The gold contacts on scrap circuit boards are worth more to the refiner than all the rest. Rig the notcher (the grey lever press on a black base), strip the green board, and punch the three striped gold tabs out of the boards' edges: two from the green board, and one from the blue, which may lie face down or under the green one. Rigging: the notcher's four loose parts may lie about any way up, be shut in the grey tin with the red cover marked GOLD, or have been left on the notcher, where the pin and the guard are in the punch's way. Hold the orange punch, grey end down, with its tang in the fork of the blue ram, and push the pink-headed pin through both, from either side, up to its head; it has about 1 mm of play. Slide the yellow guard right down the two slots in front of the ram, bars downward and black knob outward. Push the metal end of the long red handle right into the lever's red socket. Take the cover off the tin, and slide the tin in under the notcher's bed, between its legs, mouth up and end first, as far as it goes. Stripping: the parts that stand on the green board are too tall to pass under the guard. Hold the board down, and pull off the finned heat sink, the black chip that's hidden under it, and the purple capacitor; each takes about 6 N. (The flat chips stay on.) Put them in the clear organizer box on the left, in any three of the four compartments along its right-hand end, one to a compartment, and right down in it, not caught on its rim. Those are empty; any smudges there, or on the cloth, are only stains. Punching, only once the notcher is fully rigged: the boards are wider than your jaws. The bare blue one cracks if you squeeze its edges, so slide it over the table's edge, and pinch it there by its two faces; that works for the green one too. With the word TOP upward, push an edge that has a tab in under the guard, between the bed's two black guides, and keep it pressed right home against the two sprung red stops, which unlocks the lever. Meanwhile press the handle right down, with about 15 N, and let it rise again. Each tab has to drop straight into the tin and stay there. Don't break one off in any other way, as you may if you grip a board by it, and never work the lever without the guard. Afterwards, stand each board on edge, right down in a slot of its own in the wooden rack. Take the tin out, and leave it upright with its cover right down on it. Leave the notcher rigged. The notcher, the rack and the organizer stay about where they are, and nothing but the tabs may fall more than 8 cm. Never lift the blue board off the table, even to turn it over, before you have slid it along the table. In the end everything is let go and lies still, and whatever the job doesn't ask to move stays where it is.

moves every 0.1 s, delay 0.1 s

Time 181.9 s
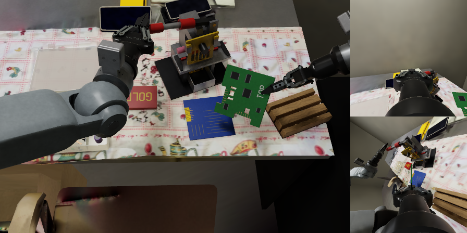C562 R558683365423564491553571547004e619596291 L488653402523518596597499476002e401602286

R510493501505487487497
R509493501506487487497
R510493501506487487497e475474509
R509493501505487488497e472473509
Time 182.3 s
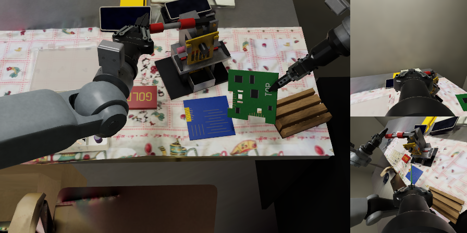C562 R561681365438577484555557560004e612587295 L488653402523518596597499476002e401602286

R512495501505487487497
R514495502505486487497
R512494502504486488497
R512494504505486489497
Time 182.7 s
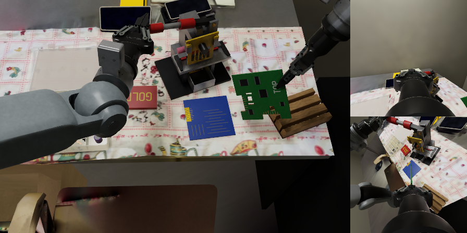C562 R566678366459589479549541577004e601578298 L488653402523518596597499476002e401602286

R514495505505485489497e475484505
R514495504504485489497e474485505
R514496504504485488497
R514496504504486489497
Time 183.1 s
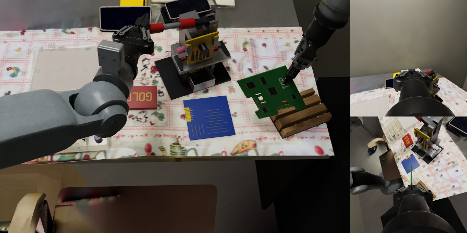C562 R570676367476595478538530587004e592572300 L488653402523518596597499476002e401602286

R511497504505486489497
R510498503505486488497
R509499502504486487497
R508500502503486487497
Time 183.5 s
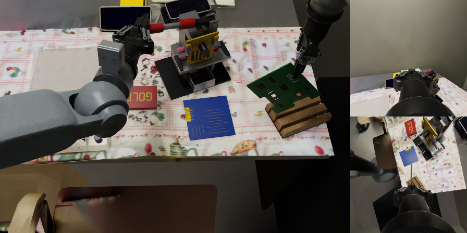C562 R576674370500599483521516596004e585567300 L488653402523518596597499476002e401602286

R507501501504486487497
R507502501504487487497
R506502500504487487497
R506502500504487487497
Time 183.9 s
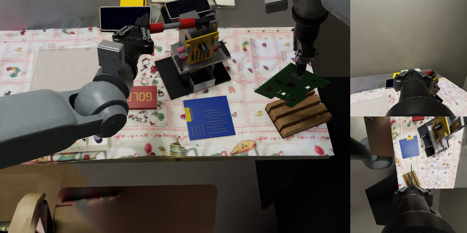C562 R579674372521597492504507600004e577561299 L488653402523518596597499476002e401602286

R506502499504487487497
R506502500504487486497
R506502500503487486497e496496498
R506502500504487486497e502499499
